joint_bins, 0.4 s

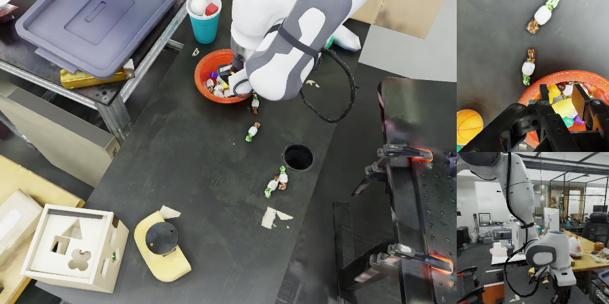R joints -22 46 -9 -118 0 169 49, 488 -314 116, 2 -13 -99, 98 21 0, 31. Camera 503 243 868, 2 -45 -89, -100 -7 1

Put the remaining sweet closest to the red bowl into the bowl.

127 152 128 133 129 149 129 88
